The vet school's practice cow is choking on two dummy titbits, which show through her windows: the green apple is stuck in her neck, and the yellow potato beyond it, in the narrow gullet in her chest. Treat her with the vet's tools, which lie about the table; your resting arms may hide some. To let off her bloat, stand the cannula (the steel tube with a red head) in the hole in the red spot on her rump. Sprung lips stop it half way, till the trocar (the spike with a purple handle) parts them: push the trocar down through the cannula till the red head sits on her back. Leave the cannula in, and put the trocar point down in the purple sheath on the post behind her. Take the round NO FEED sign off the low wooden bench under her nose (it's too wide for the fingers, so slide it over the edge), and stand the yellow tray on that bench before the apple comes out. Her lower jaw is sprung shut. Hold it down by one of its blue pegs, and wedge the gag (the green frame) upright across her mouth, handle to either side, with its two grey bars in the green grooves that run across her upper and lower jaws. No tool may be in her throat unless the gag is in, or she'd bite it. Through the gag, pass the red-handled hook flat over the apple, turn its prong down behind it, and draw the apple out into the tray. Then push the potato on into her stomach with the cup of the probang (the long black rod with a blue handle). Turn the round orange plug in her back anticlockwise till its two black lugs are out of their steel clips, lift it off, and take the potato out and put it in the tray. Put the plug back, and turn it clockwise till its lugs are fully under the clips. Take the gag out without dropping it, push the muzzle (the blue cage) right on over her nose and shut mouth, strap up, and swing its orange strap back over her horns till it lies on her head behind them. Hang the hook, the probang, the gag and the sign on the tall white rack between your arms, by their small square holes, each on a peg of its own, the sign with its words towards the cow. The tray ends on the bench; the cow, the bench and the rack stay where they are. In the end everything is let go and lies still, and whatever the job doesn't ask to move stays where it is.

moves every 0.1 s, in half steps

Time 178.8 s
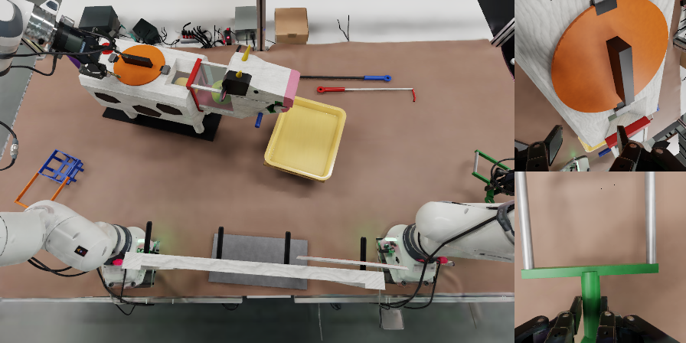C569 R714736315480597487582510444020e652593274 L394663399564576505542459581059e362592276

R466464526488520502490 L574498460512514510500
R462462528488520502490 L576496458512516510500
R458462528488522502490 L576496456514516512500
R450460532486526504490 L584496454516518514500
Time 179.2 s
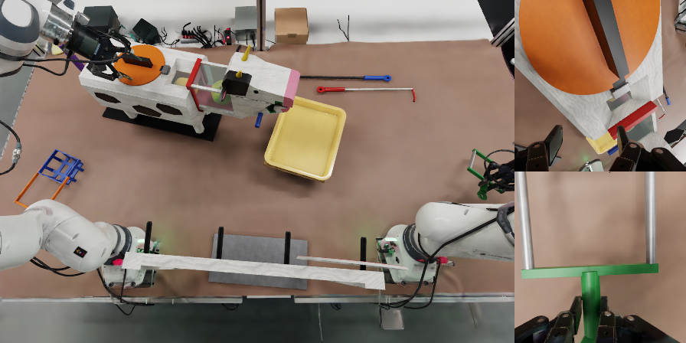C569 R707734319476595482574506433020e651593274 L407661394559580504553457573059e361592272

R460462528490520502490 L570496460514514512500
R458462532492522504490 L572496458514514512495
R452462534490526504490 L572496456516516514495
R444460536488530506490 L580494454518518514495
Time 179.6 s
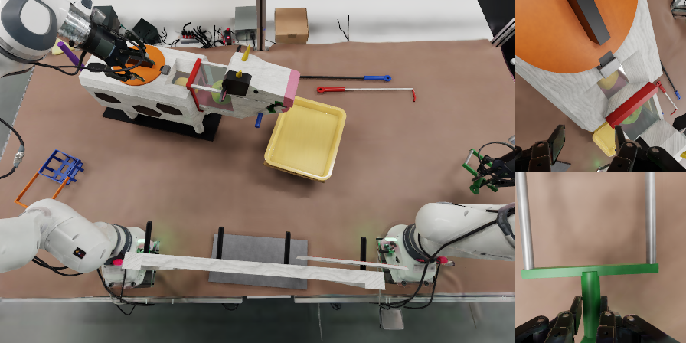C569 R700732322472594480565503424020e650592274 L418659390554584505562455564054e361592268

R456462530490522504490 L566496460514514512500
R454462530490524504490 L568494458516514512500
R450460532490526504490 L570494458518516512500
R440458534488530506490 L580490454520518514500
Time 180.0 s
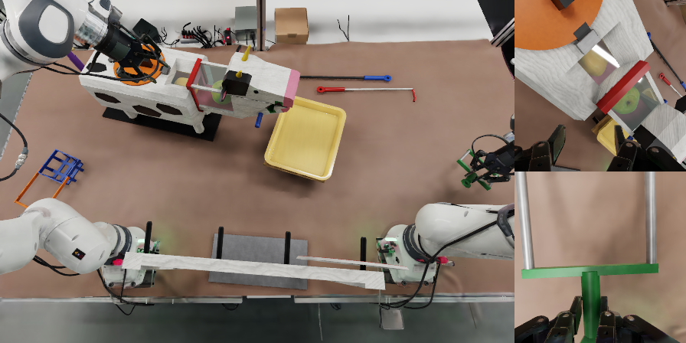C569 R693730326468592478555499416020e649592274 L429657386549587508571455554053e361592266

R452462528490522504490 L562494460516514512500
R450462528488522504490 L564494458518512512500
R446460530486524506490 L564492458520514512500
R438458532484528506490 L574490454524516514500
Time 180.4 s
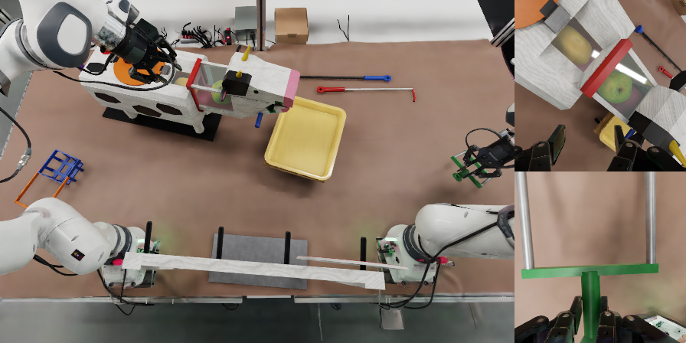C569 R686728329463590476546495411020e649592275 L438655383545589511577455545053e362592264

R454462526488522504490 L558494460518512510500
R452462528488522506490 L560494460520512510500
R446462528486526506490 L562496460522512512500
R438460530484528508490 L568494458526514512500
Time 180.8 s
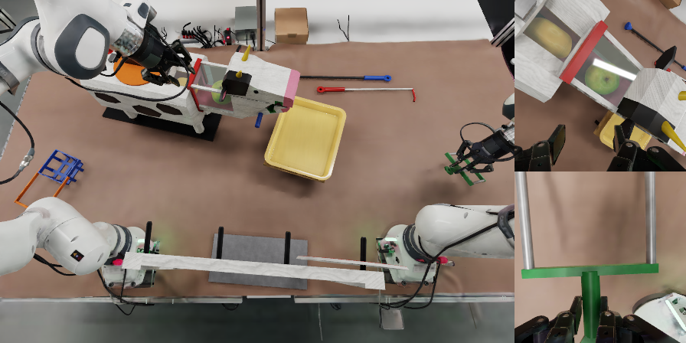C569 R677726333457587476533490406020e648592276 L450653378540590518584456533053e363592261

R430458534480530508490 L580494450530514514500
R426458536480530510490 L582494448532516514500e506504468
R432460536480528508490 L574496452530514512500
R430460536478528510490 L572502454532514512500
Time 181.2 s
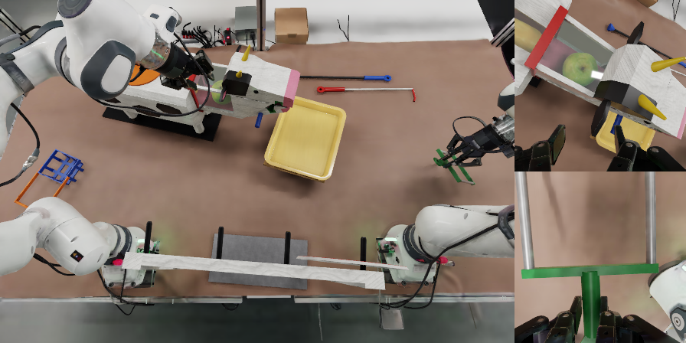C569 R667722338449582476519483403020e647592276 L465650372536589528589458519053e365592259

R428460538476530510490 L568508458534514512500
R436462534476528510490 L556510464532510510500
R434464536474528512490 L554524464532512510500
R430466540472528512490 L552536464534512510500
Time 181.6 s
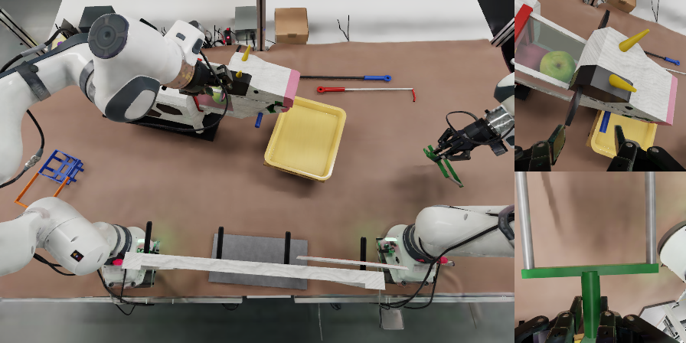C569 R655718343440577476505474404020e646592277 L477651366534585540592461505053e367592257

R438470538474524512490 L544538468532512510500
R438472538474522512490 L540556466530512510500
R438472538474522512490 L536566468528512510500
R438472540472524514490 L532576470528512508500
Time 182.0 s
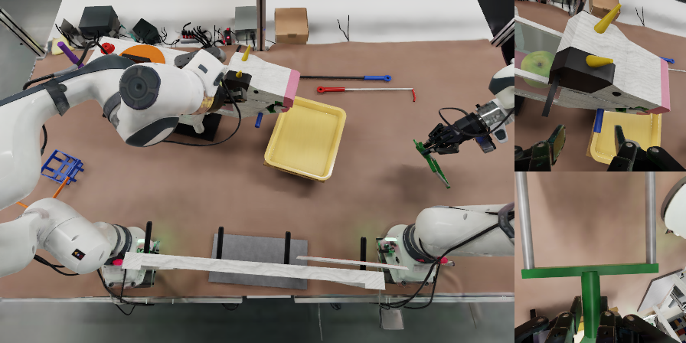C569 R645715348432570477494464407020e646592281 L485657360533580550594466492053e370593255

R434470542472524514490 L530586474524512508500
R434468544470524516490 L528594478522512506500
R436468542472522514490 L528594484520512506500
R432468546470522516490 L528596492516512506500
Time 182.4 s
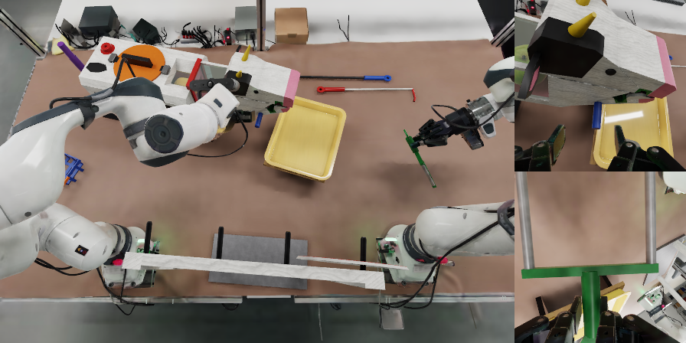C569 R635711354424562479485453413020e646593284 L489669357534574558594471482053e375593253

R426466550468522518490 L530596498514512504500
R436468544472520516490 L526582502510510502500
R434470548470520518490 L526574516504506500500
R432468550470520518490 L526566526
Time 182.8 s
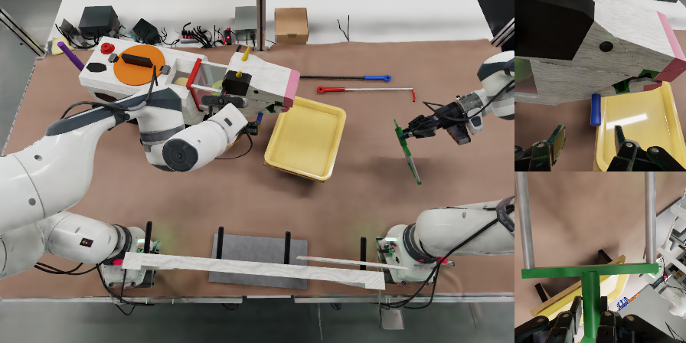C569 R625708360417553483479441422020e645594289 L493681357534572561594475476053e382593256

R438468546472518518490 L524552530e548500548
R434468548470518518490 L524532524e534500540
R430468552468518520490 L520516514
R438470548472516518490 L514506506
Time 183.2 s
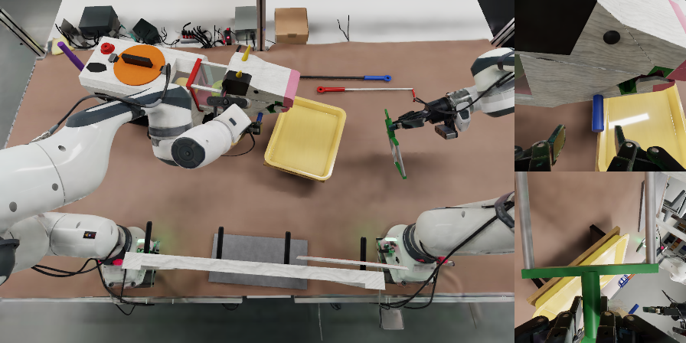C569 R616705366411544486476431431020e644595292 L494686360534572560594475476053e387593260

R436470550470516520490 L512502500
R432470554470518522490 L510502498
R438470548472516520490 L508502500
R436472550472516520490 L508504500
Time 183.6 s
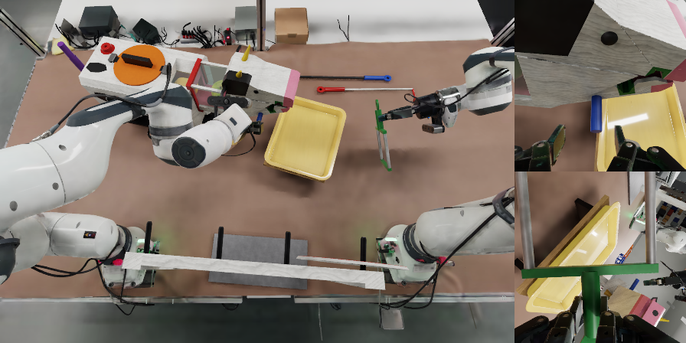C569 R606702374406534492477421443020e643596297 L495686360535572560594475476053e387593260

R438472550472514520490 L506504500
R440470548472514520490 L506504500
R456476534478508516490 L506504500
R462480528482506514490 L506504500
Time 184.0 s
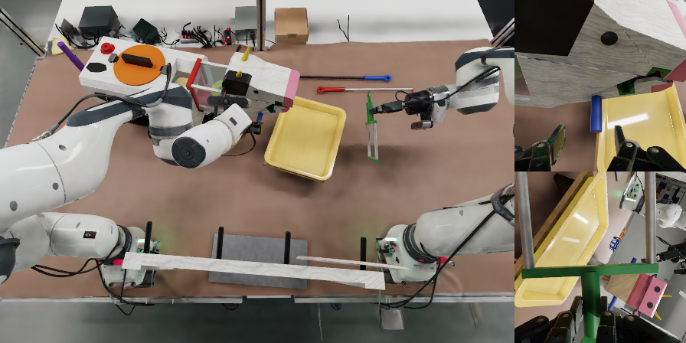C569 R598699380403525497479414454020e642597300 L495686360535572560594475476053e387593260

R466480526484504514490 L506504500
R468480526484504512490 L506504500
R468482524484504512490 L506504500
R470482520486502510490 L504504500
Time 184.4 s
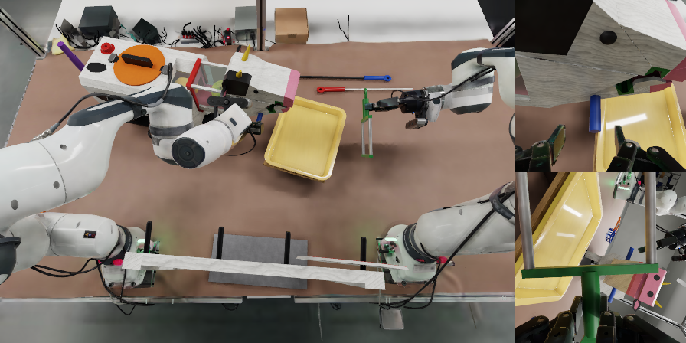C569 R594698384402520501481410461020e641598302 L495686360535572560594474476053e387593261

R472484518488502510490 L504502500
R474484516488502510490
R476484516490502508490
R476484516490500508490
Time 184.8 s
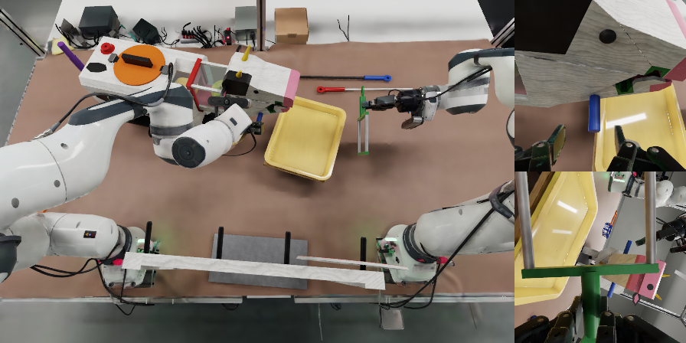C569 R592698386402518503482408464020e641598303 L496686360536572560593474476053e388593261

R480486512492500506490
R484486508492498506490
R488488506494498504490
R490488506494496504490
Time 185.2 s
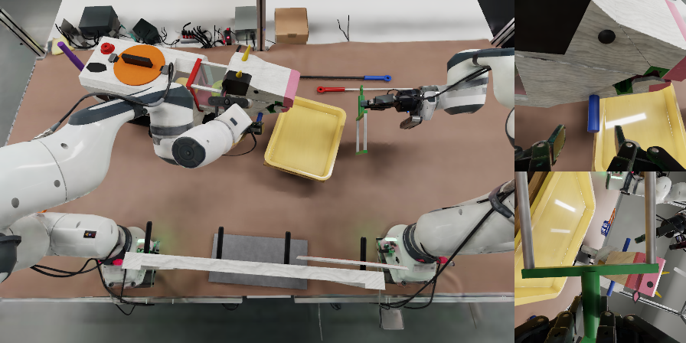C569 R591698386401517504483408466020e641598304 L496686360536572560593474476053e388593261

R490488506496496504490
R490488506496496504490
R490488506496496504490
R490488506496496504490
R490488506496496504490
R490490504496498504490
R494494504
R496496502
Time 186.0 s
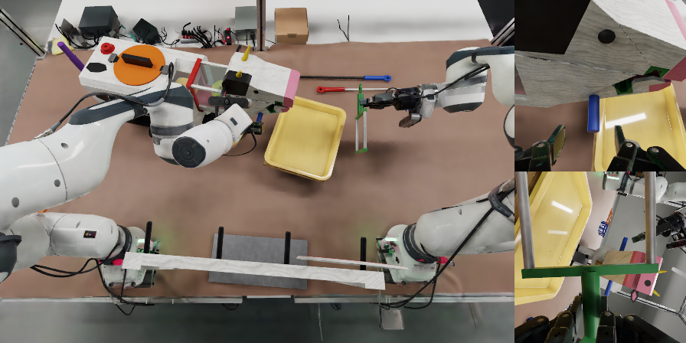C569 R590697387401516502485407467020e640599304 L496686360536572560593474476053e388593262

hold
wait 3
R474494516490508508490
R450494532480516514490
R446498530478514514490
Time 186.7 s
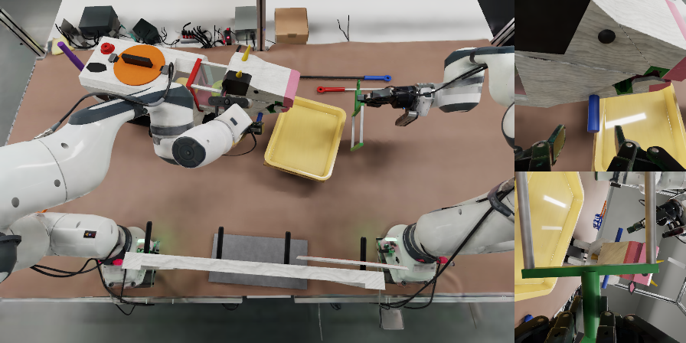C569 R586694390401510506488405473020e640599306 L496686360536572560593474476053e388593262

R436508530474516514490
R432512536472520512490
R446514530476520510490
R438514528476518508490
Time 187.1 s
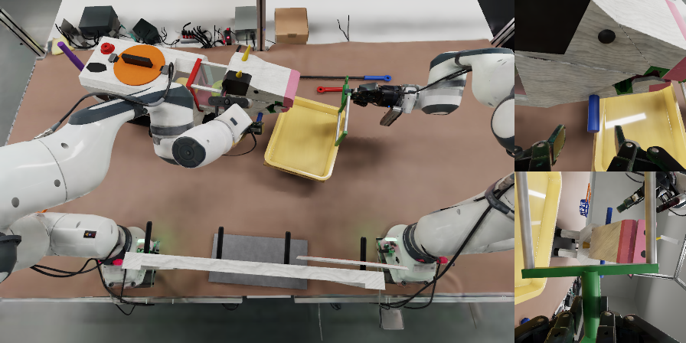C569 R575694396401503514495401486020e637601309 L496686360536572560593474476053e388593262

R434514526476520508490
R436512526478518508490
R432512518482514504490
R436512514488510502490
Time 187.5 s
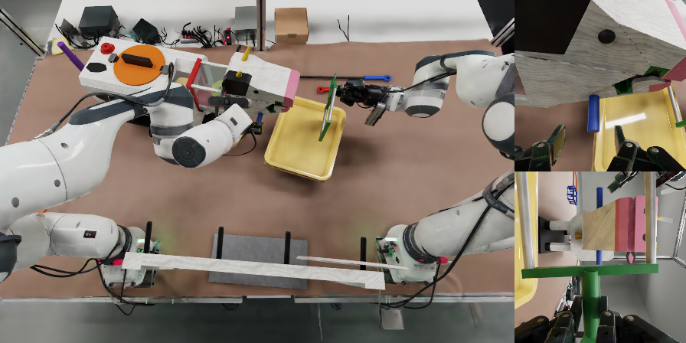C569 R565695401402499522500400497020e633602310 L496686360536572560593474476053e388593262

R444512512492508500490
R454510512494506498490
R464510512496504496490
R472508514
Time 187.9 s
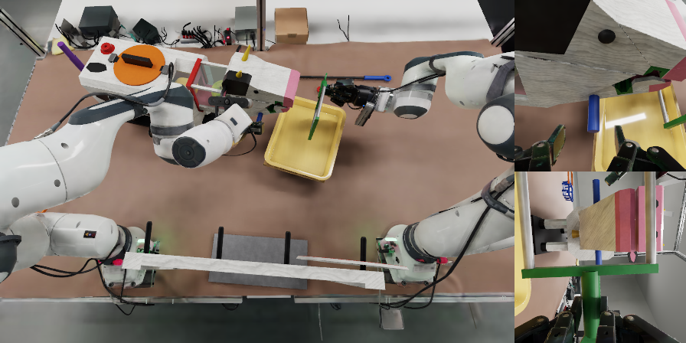C569 R557695402403499524501400500020e631602311 L496686360536572560593474476053e388593262

R478508512
R480508512
R482510510
R482510508
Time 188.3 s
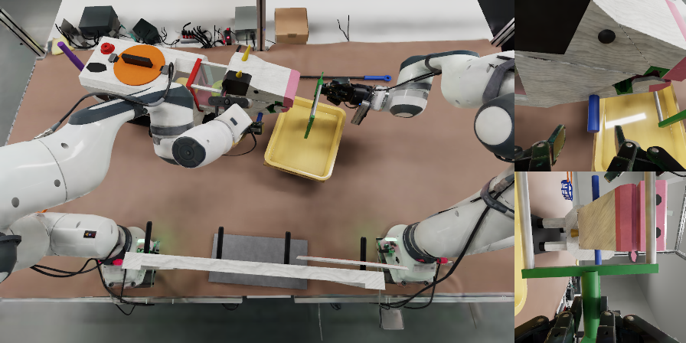C569 R554695403403499524501400500020e630603311 L496686360536572560593474476053e388593262

R482510508
R484510508
R490510506
R496508506
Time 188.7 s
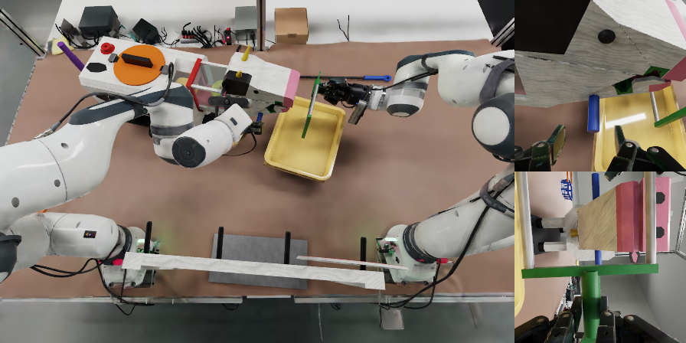C569 R551695404403499524501400500020e629603312 L496686360536572560593474476053e388593262

R498508504
R500508504
R500508504
R500508502
R500508502
R500506502
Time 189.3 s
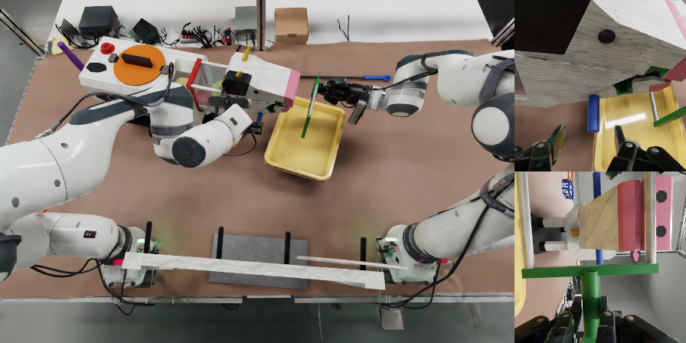C569 R551696404403500524500400500020e629603312 L496686360536572560593474476053e388593262

R500506502
R500504502
R500504502
R500504500
R500504500
R500504500
R500504500
R500504500
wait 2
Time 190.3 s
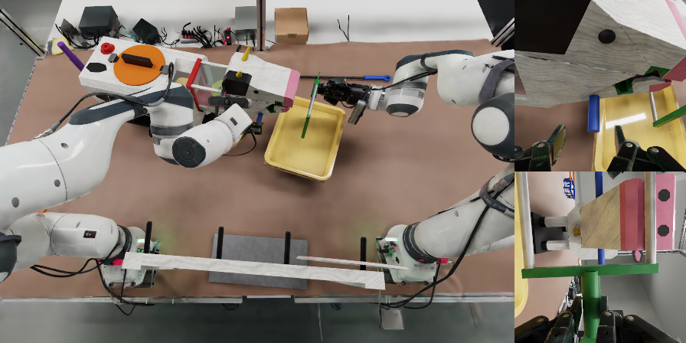C569 R551696404403501525499400500020e629603312 L496686360536572560593474476053e388593262

hold
hold
hold
L506512512
L512526522
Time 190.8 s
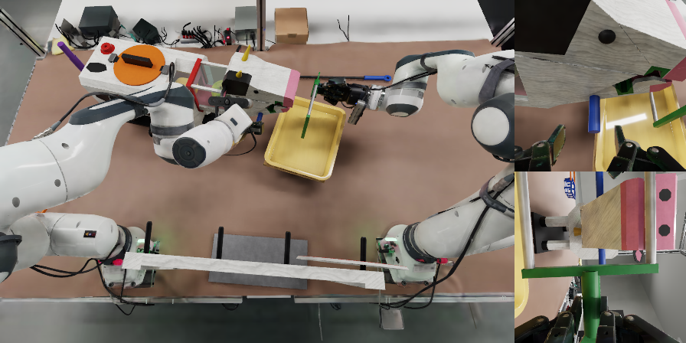C569 R551696404403501525499400501020e629603312 L496687361535571561594474476053e388593262

L512526520
L518532522
L520530522
L520530522
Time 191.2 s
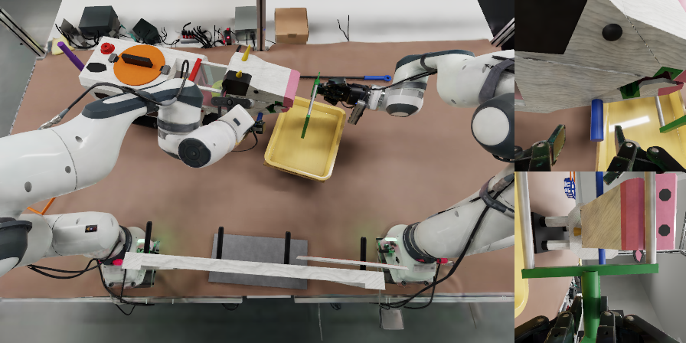C569 R551696404403501525499400501020e629603312 L497690364534571562594475476053e390593267

L520526516
L518522514
L516522510
L516520508
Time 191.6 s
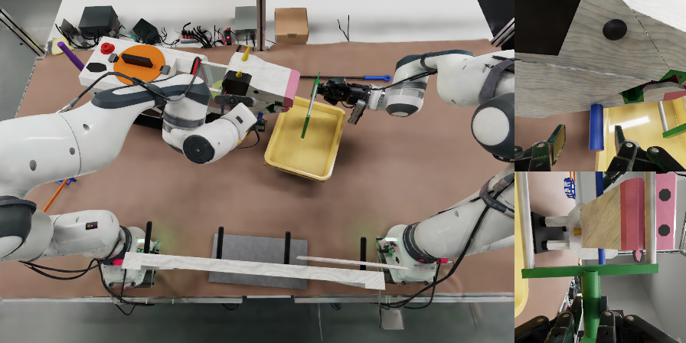C569 R551696404403501525499400500020e629603312 L498693367535571561594475476053e390593275

L516522508
L516522506
L514520504
L510518500
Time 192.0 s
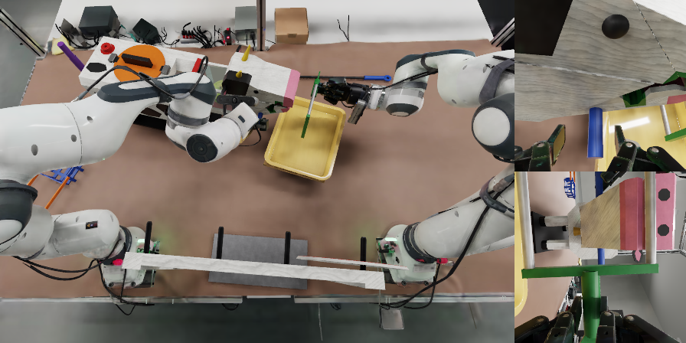C569 R551696405403501525499400500020e629603312 L499695369535571561594475476053e389593280

L508514498
L506510496
L506508494
L504508494
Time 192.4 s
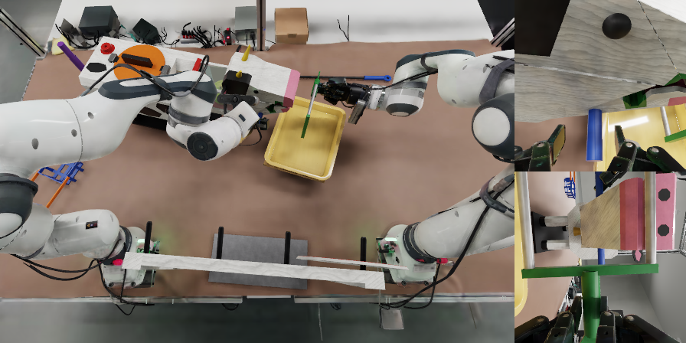C569 R551696404403501525499400500020e629603312 L500695369535571561594474476053e389594282

L504508492
L504510492
L504510494
L502510494
L502510494
L504510494
L504510494
L504510492
L504510492
L504510492
L504510492
L504510492
L502508494
L500508496
L500504498
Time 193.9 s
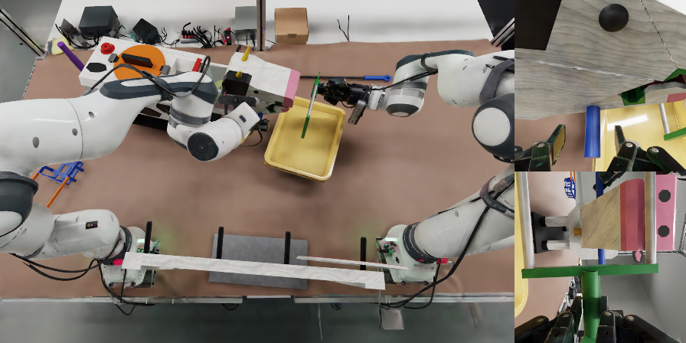C569 R551696404403501525499400500020e629603312 L500696368535572560593474476053e389594283

hold
hold
L500502500500500502460
L500500500500500502460
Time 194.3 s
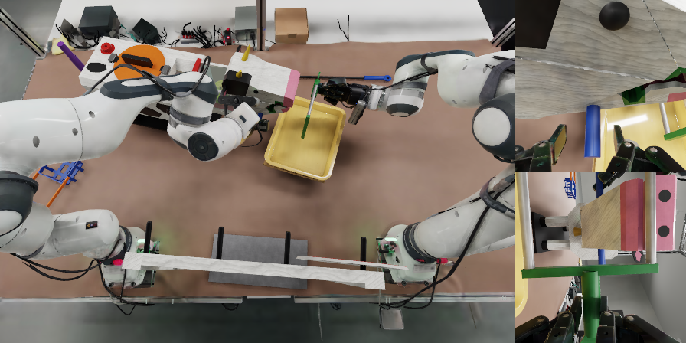C569 R551696404403501525499400500020e629603312 L500696368535572560594474476044e389594283

L500500500500500500460
L500500500500500500464
L498500500500500500478
L496502502500500502482
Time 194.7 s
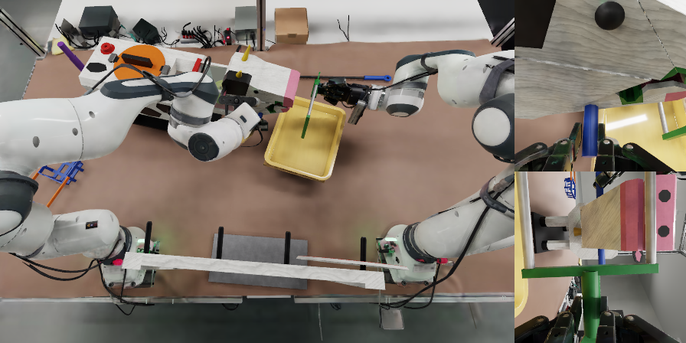C569 R551696404403501525499400500020e629603312 L501696368536572560593474476018e389594283

L496502502500500502482
L496502502500500502482
L496502502
L496502502
L496502502
L496502502
L500518500504500512490
L506534500506500522490
L512556498510500534490
L518576496508502544490
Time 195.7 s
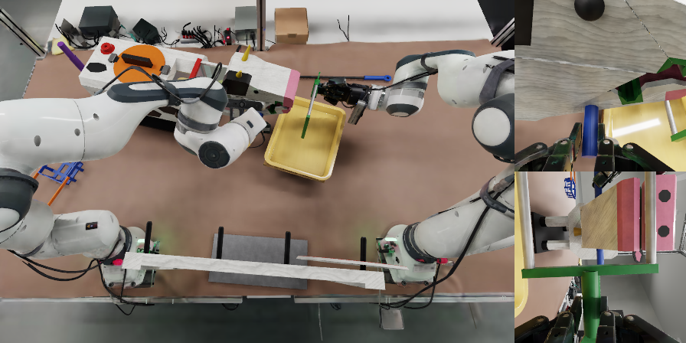C569 R551696404403501525499400500020e629603312 L501697368529571564595482476018e389594285

L516592496504504550490
L514606496500504552490
L510616496496506554490
L504626498494506554490
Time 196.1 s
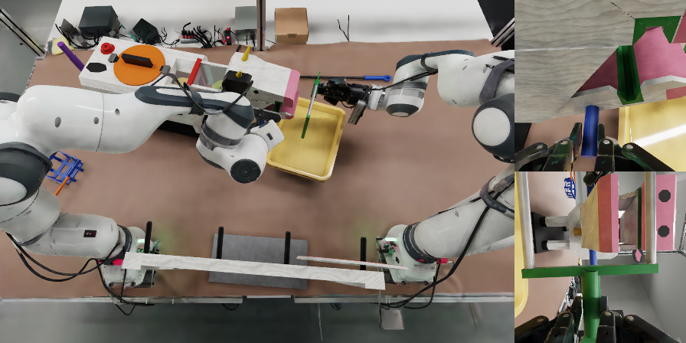C569 R551696404403501525499400500020e629603312 L502702368509568573597510479017e394600299

L496632500492506556490
L488634502492504554490
L486626502488504544490
L480626504488502540490
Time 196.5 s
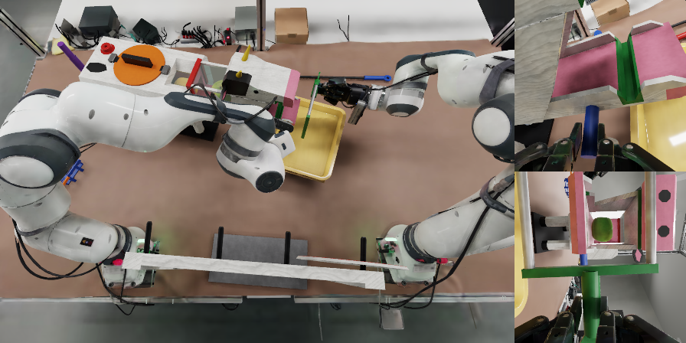C569 R551696404403501525499400500020e629603312 L503707368494564577593532480017e401606307

L476624504486502534490
L472622506486500532490
L470622506486500530490
L470618506486498526490
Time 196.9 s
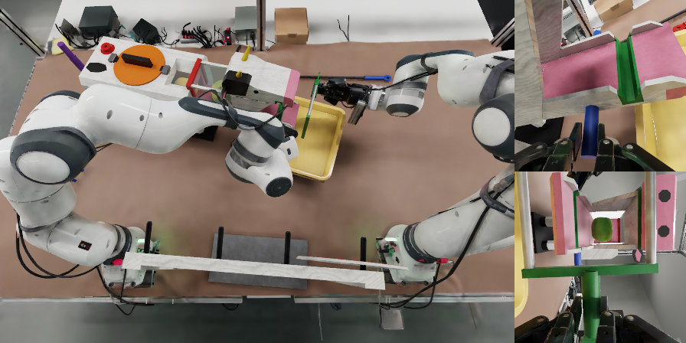C569 R551696404403501525499400500020e629603312 L502710368488561579588543481017e406610310

L466618508486498526490
L464616508486498526490
L462616508486496526490
L462612508484496524490
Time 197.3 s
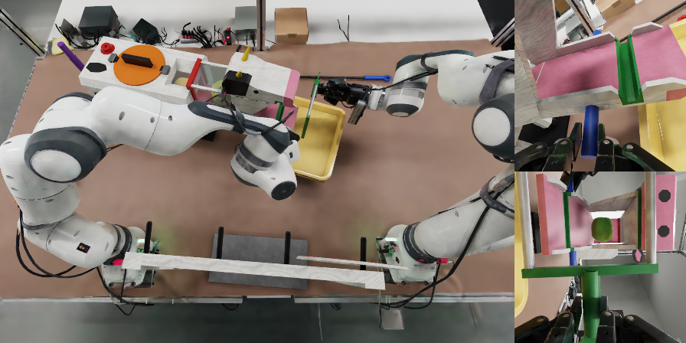C569 R551696404403501525499400500020e629603312 L502712368483558580584550481018e409612311

L464608508484496518490
L466602508484496514490
L466598506484496512490
L468594506484496512490
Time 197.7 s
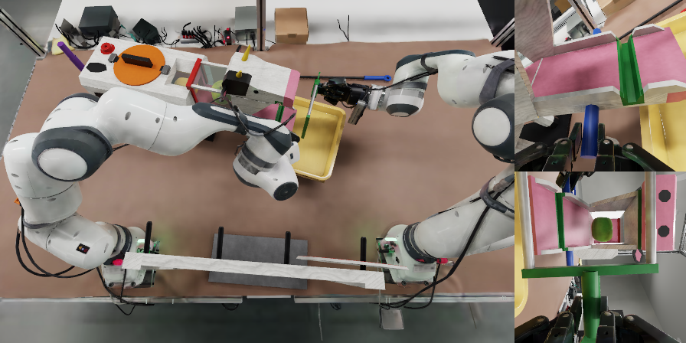C569 R551696404403501525499400500020e629603312 L501714368481558579583552482018e411614312

L470590506484496510490
L470588506484496510490
L470586506484498510490
L472584506484498510490
